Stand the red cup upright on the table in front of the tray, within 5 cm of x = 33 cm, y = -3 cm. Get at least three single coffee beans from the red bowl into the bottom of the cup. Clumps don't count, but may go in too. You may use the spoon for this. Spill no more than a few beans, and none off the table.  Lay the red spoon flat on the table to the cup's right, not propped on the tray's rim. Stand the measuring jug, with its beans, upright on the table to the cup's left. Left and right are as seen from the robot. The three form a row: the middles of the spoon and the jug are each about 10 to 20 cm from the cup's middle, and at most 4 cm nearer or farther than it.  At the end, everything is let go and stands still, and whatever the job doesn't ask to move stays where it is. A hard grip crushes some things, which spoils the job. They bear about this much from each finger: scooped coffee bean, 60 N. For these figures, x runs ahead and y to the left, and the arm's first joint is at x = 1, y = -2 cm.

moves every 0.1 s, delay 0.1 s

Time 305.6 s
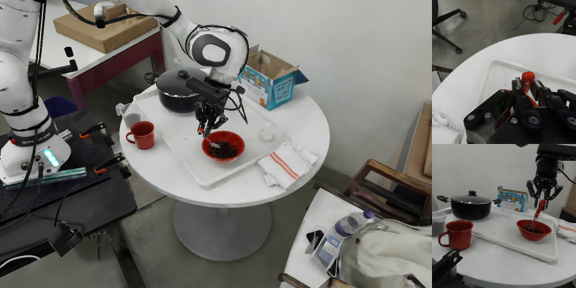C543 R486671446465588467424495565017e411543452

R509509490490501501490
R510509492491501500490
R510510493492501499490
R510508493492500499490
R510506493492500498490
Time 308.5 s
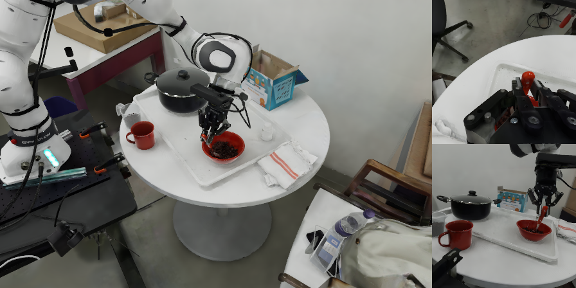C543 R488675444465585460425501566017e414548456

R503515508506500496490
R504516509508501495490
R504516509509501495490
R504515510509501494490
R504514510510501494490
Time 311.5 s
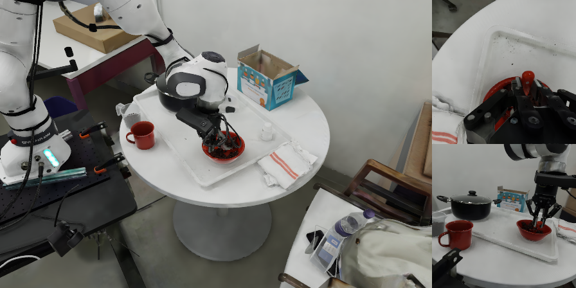C543 R491688448495600495425499566017e410541444

R497492499508500492490
R497489498508500492490
R496486497508500492490
R494477494508500492490
R491469490507500491490
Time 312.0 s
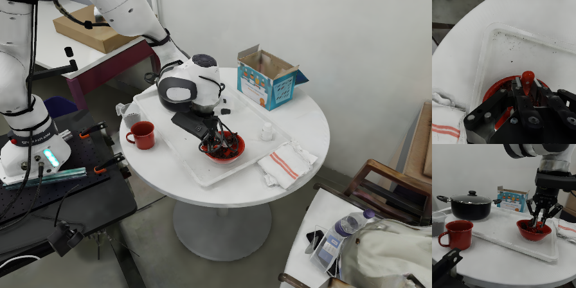C543 R490686448501600503425499566017e407538440

R489465485507500492490
R488464481507500492490
R490473486505500494490
R493482491503500495490
R496491497502500496490
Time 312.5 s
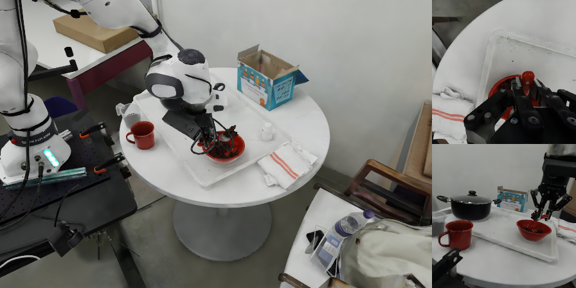C543 R487676442507599509425499566017e400532435

R498496501502500497490
R500498501502500497490
R502497499502501497490
R501497498
R501497498
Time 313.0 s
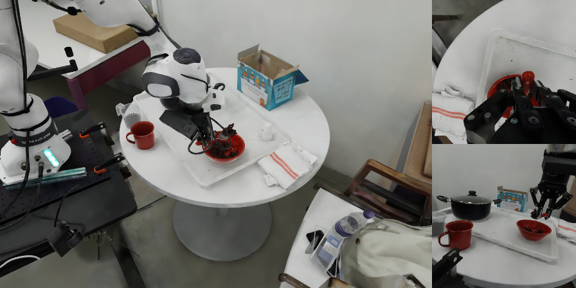C543 R487676443508599511425499566017e398531435

R500497499
hold
hold
hold
hold
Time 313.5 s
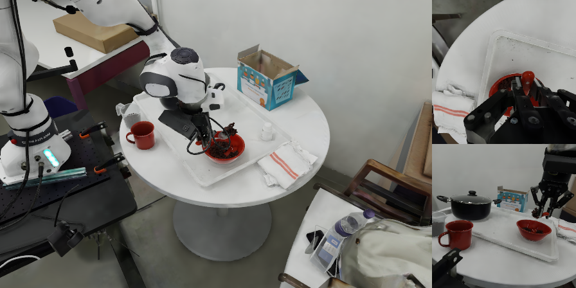C543 R487675442509599511425500566017e398531434

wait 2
R499503499502500500490
R497506497504499499490
R496508495505499499490
R496510492506499499490
R496511492507499499490
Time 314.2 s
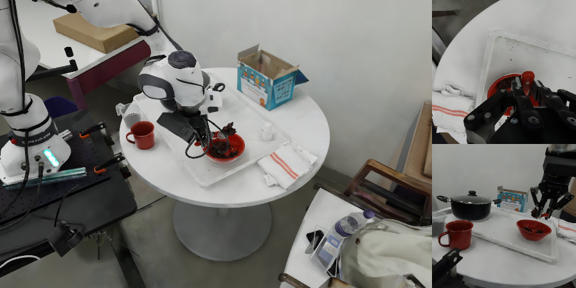C543 R485676441510598516425497566017e398531433

R497511494507499499490
R500510496505499499490
R501511498505499499490
R501512499505499499490
R501512499505499499490
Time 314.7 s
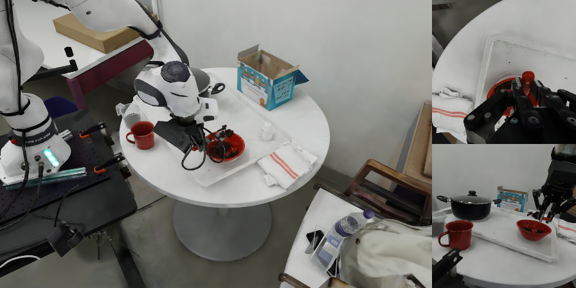C543 R483677439512596524424493565017e398531429

R501513498505499499490
R501513497505499499490
R502512499504499499490
R503510500503499500490
R504508502
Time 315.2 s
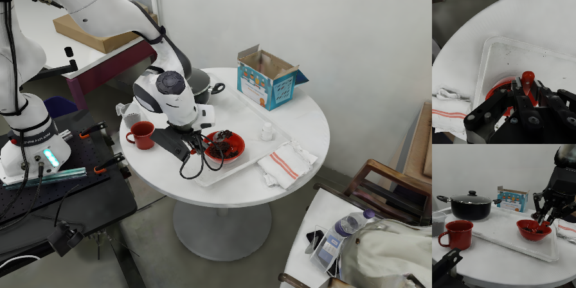C543 R482680438513595529424491564017e399532426

R505506503
R505505504
R505505503
R505505502
R505504501
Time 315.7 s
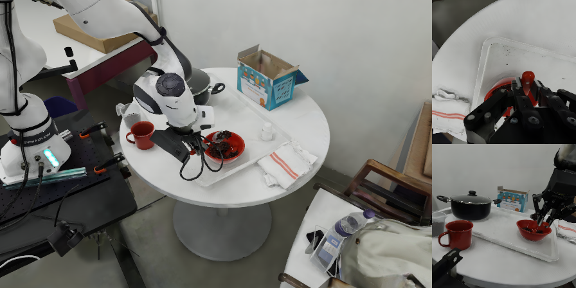C543 R482681438512595529423490563017e400533426

R505503500
R503502500
hold
hold
hold
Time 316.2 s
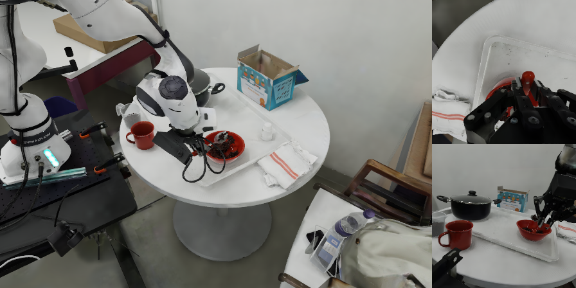C543 R483682438512595530423490563017e401534425

R499498500
R499498500
R499498500
R499498500
R499498500
R499498500
R499498500
R492497498499496500490
R486496497498492500490
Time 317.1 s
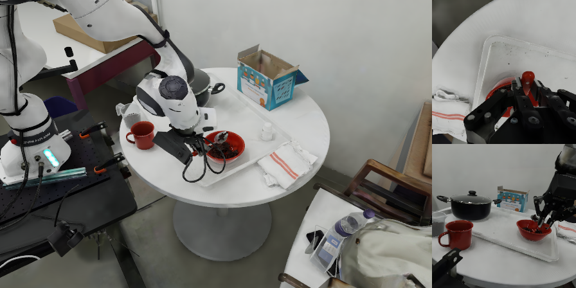C543 R483682438512595530423490563017e401534425

R477495495497487501490
R468493494497483501490
R463492494496481502490
R461490494496480502490
R461490495495479501490
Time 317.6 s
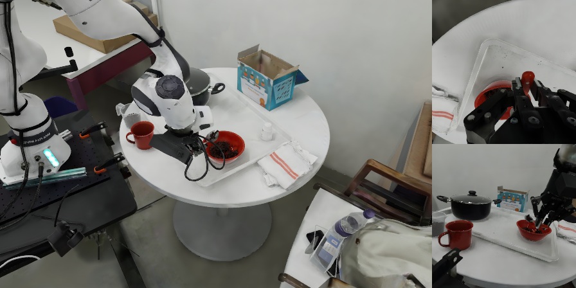C543 R477681437508595529413492548017e398532426

R461490496495479501490
R461490498495479501490
R461490499495479501490
R462489500495479501490
R463489502495479501490
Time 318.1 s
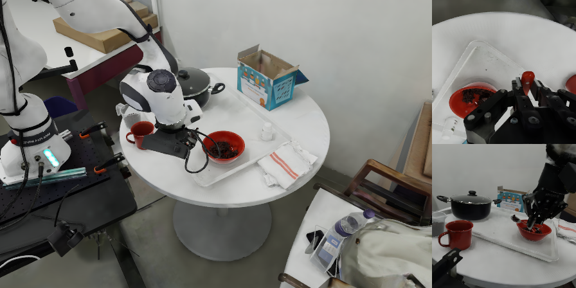C543 R465679437501597525403495523017e391528428

R464489504495479500490
R464489505495479500490
R464490506495479499490
R464489507495479499490
R465489509495479499490
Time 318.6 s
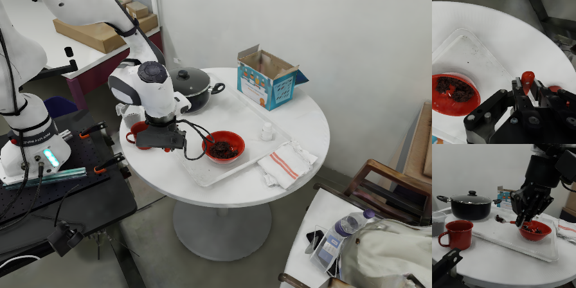C543 R455677440497598521400497499017e384524431

R465489510495479499490
R467489511495480499490
R470490510495482498490
R474490509496484498490
R481492505496489499490
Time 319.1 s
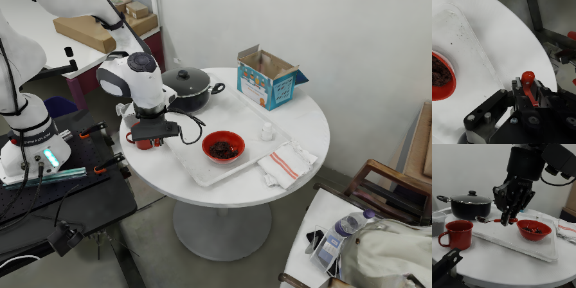C543 R445675444495598517403499478017e377522435

R484492504497491499490
R486493503497492499490
R487494503497492499490
R487494504497492499490
R487494505498492499490
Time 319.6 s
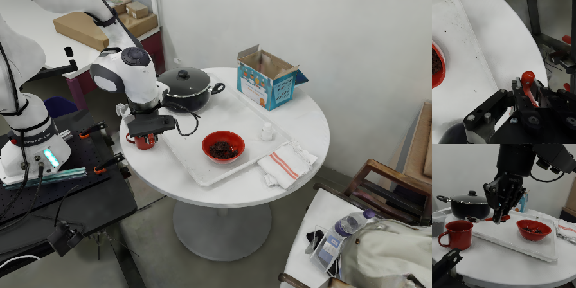C543 R442675445495599515405500470017e372521437

R487494505498492499490
R490494504498494499490
R492495503498496499490
R495495502498497499490
R496495501
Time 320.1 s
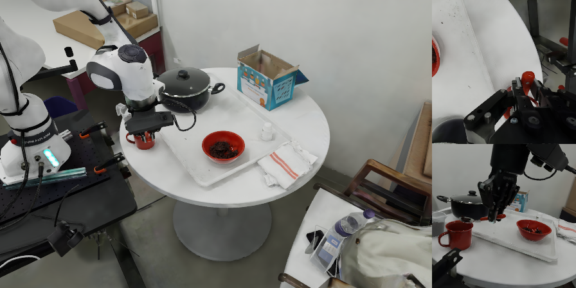C543 R440674446495599514406500465017e370520438

R497496500
R497496500
R497496500
R498497499
R499498499
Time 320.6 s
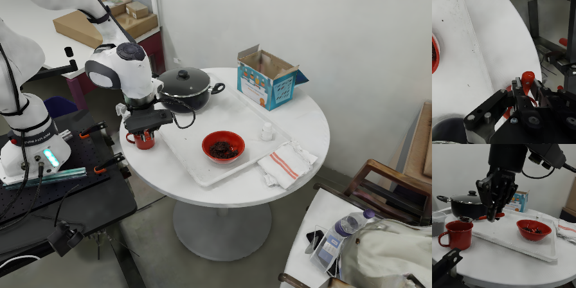C543 R439673447495599513407500463017e368520439

hold
hold
hold
hold
hold
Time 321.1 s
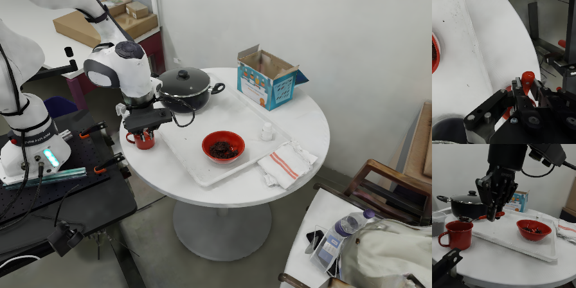C543 R439673446496599512407501463017e367520439

hold
hold
hold
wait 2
R501497502497500499490
R500493503493500498490
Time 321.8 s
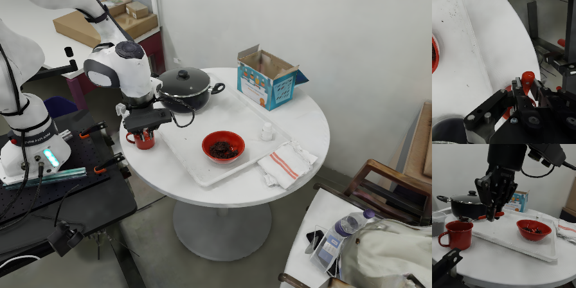C543 R439673446495599512407500464017e367520440

R500489506490500496490
R500485508488500494490
R498483507486500492490
R497483505485500492490
R496483503484500491490
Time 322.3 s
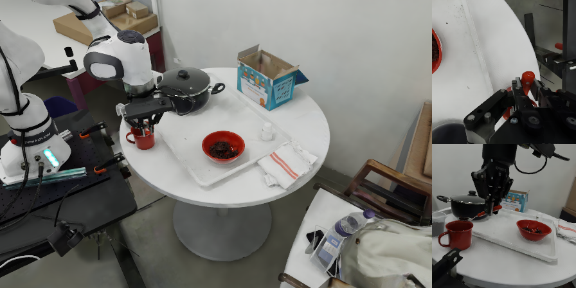C543 R439669451499600496407498463017e360520444

R497484501484501491490
R497485501485501492490
R497485501485501492490
R497487502484500493490
R497488503484500493490
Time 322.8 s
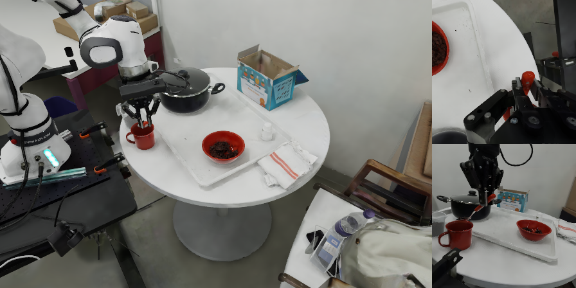C543 R437664455507597479407499464017e351521451

R497493505484500493490
R498497507484500493490
R499500510485500493490
R501502513486500493490
R501502515486500493490
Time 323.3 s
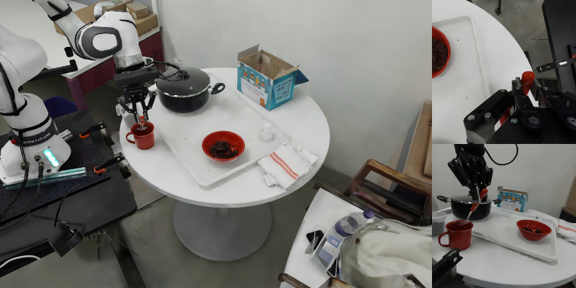C543 R434664458514591462407499464017e345523458

R502501517486500493490
R501499518486500494490
R502497519487499494490
R502496519488499494490
R502496518490499494490
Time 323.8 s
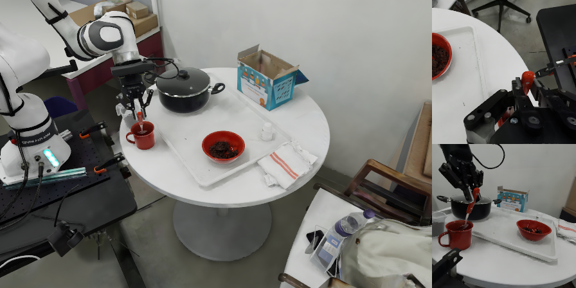C543 R431664463520580444406499465017e344526466

R503497516491499495490
R503498515492499496490
R503499515493499496490
R503499516494499497490
R503500516494498497490
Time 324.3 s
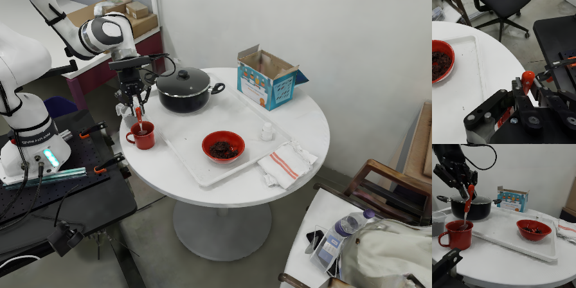C543 R430663466524572435406499465017e341529471

R504500514497498498490
R505501512
R505501511
R505502510
R504503511
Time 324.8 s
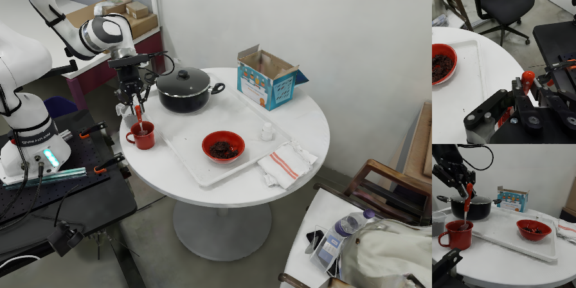C543 R430663466526570433407500464017e340530474

R504503511
R504502510
R502502507
R501502504
R500502502
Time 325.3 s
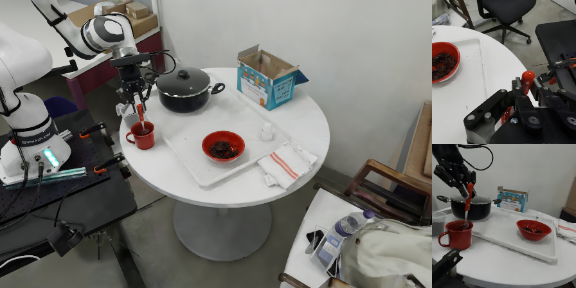C543 R431663469526570433407500464017e341530475

R499502501
R499502501
R499502501
R499502501
R499502501
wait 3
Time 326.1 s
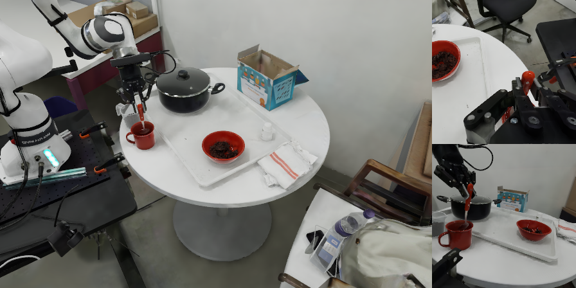C543 R431663469526571434407500463017e341530474

hold
hold
R500487496
R501474494
R501455490
R499441487
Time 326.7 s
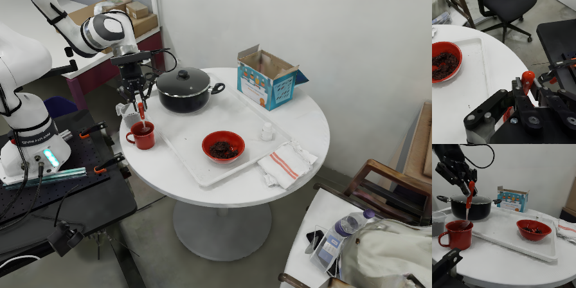C543 R433658468526572435407501464017e339529471

R504453477505501503490
R509469468511502505490
R507484469509502504490
R509501466513502505490
R510513466517502506490
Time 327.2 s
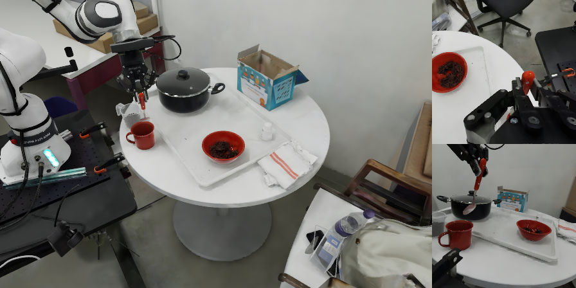C543 R439647459521581445406501466017e334526460

R505513473513502505490
R505519472515502507490
R506525473518502508490
R504522479515502507490
R505527476517502509490
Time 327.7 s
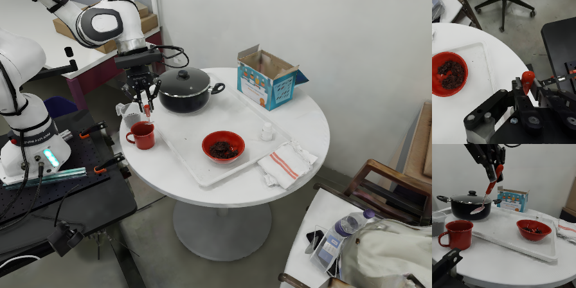C543 R444651449516591462405503468017e341523454

R506532476519502510490
R508537473522503511490
R509542471524503511490
R509546473526503512490
R510548476526503512490
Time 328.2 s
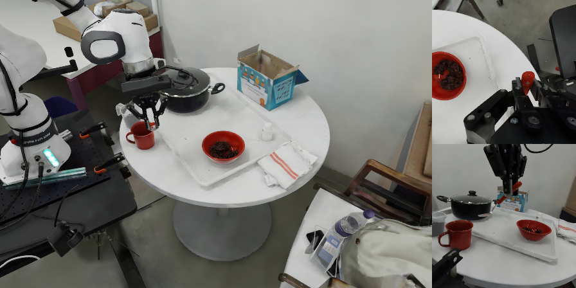C543 R449660437507599489404504472017e357520444

R509551481526502511490
R509554486526502511490
R505558494525500511490
R502561499524499511490
R499551504518499509490
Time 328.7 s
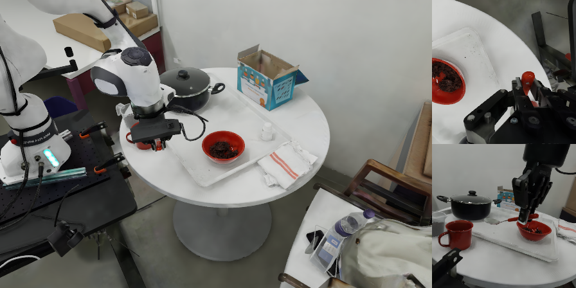C543 R453675431500598519403504477017e379523431

R495552507518498510490
R493552511519498510490
R491550512519498509490
R490551513518498509490
R490549515517498508490
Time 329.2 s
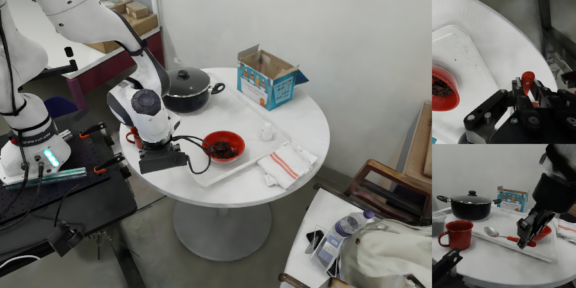C543 R453689430495594534403503477017e395531422

R490544517515498507490
R491538518514498507490
R491531517512498506490e523529469
R491525516510498506490e517525471
R490521514508498505490
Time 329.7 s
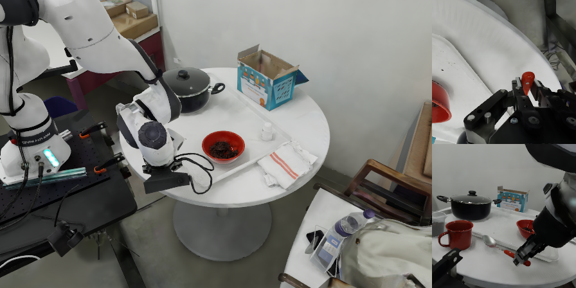C543 R453701432492589544403503478017e405540413

R489518511506498505490
R488518511504497504490
R488517511503497504490
R487518510503496504490e507517480
R487517510503496504490e505517478
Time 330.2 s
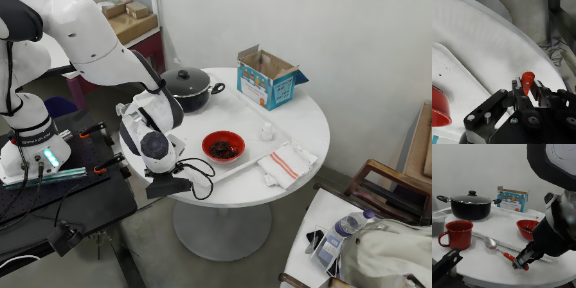C543 R453705432492588546403503478017e407544408

R487515509503498504490
R487512508503499505490
R487510509502499505490
R488508511502498505490
R488507512502498505490
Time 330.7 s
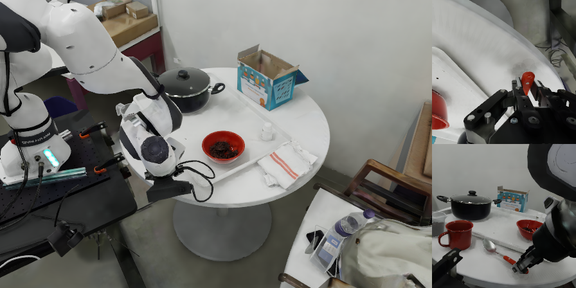C543 R453707433491588547403503477017e408547404

R489506510502499504490
R491504506502499503490
R493502503
R496500500
R498498499
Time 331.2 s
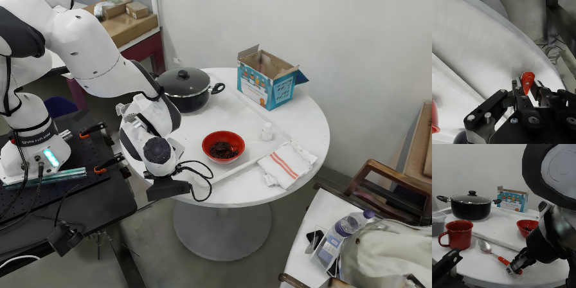C543 R450709435488587548403500476017e409548403

R499497499
R500497500
R500497500
R501498500
R501498499
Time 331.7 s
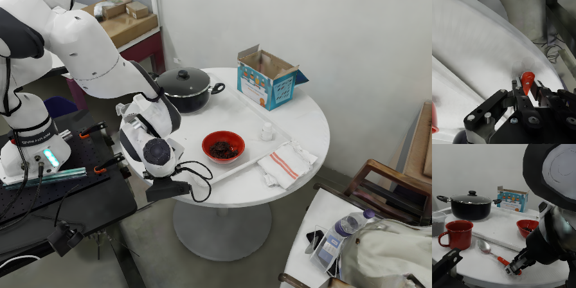C543 R450709435488586549403500476017e409548403

R501498499
R500498499
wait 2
R499498500499500500521
R499499500499500500521
R498499500499500500521
R498500501500500500513
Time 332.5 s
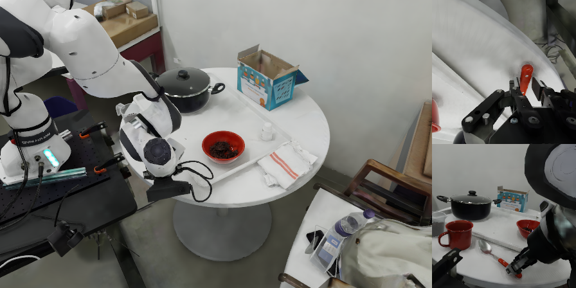C543 R451709434488587549403500476032e409548403

R497500501500500501505
R498500501
hold
hold
hold
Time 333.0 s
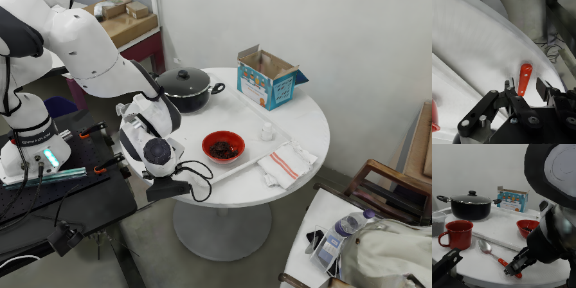C543 R450708435488586549403500476038e408548403

hold
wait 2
R500487499497500499500
R500474499495500499500
R496455506491501498500
R492440515488501497500
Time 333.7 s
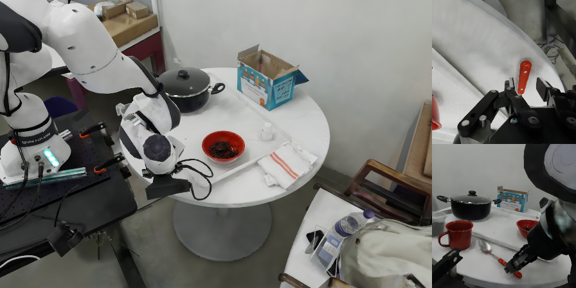C543 R451702435488589545403499476038e403541410

R484437531487502496500
R477439543485504496500
R471444548484505496500
R470449547483506495500
R471451545483507494500
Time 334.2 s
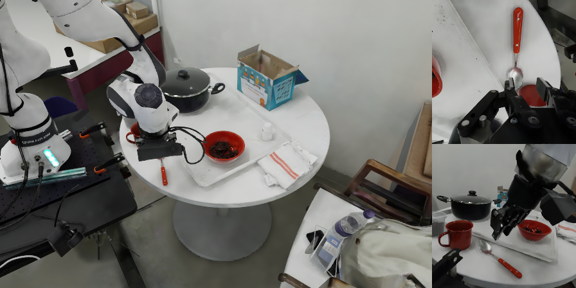C543 R442682454490594531402497480038e384526430

R473452542483507493500
R476452541483507493500
R477451542483507493500
R477450544484507494500
R477449545484507495500
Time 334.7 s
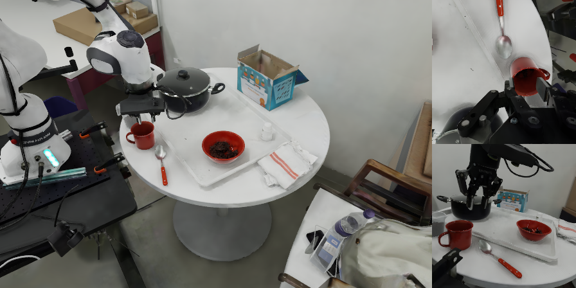C543 R432666473495599513401497488038e354522449

R480453540486506495500
R484457535486505495500
R493470522491503495500
R501481513495501496500
R505491506
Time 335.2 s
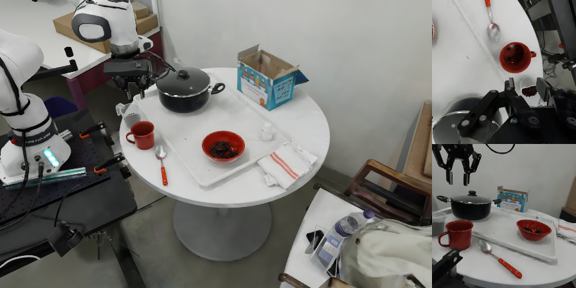C543 R425655483500600500400500493038e330526457

R506497504
R505499505
R505500505
R505500505
R505500505
R505500505
R504500505
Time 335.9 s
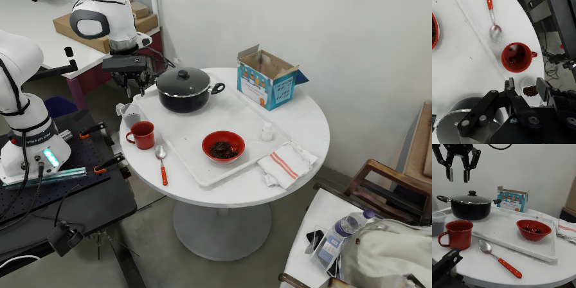C543 R426654483501600500400501493038e328527457

R502501503
R501501502
hold
hold
hold
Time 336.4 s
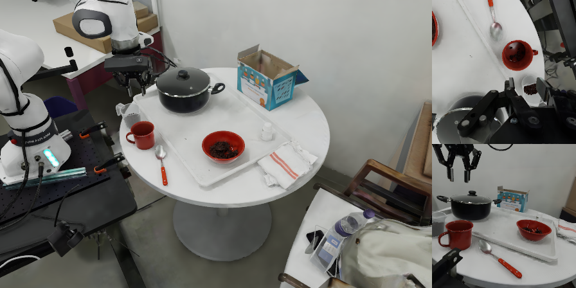C543 R426654484500600500400500493038e329527458

hold
hold
hold
hold
hold
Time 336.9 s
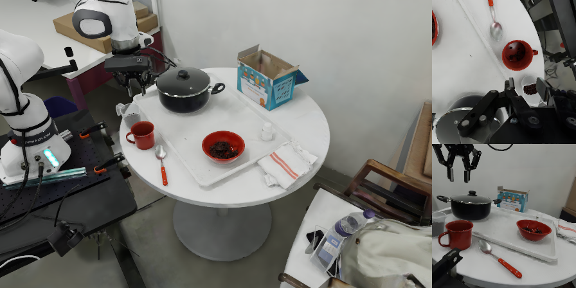C543 R426654484500600500400500492038e329527458

hold
hold
hold
hold
hold
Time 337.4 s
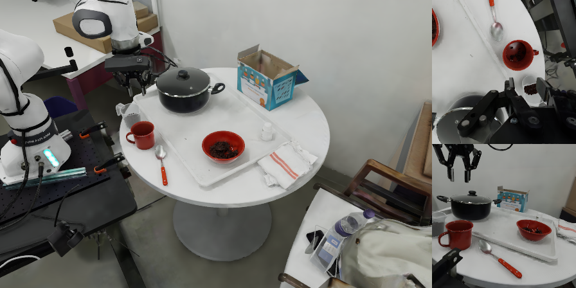C543 R427654484500600500400500492038e329527458

hold
hold
hold
hold
hold
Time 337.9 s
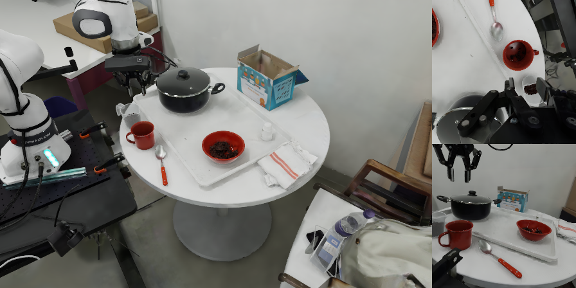C543 R427654484500600500400500492038e329527458

done
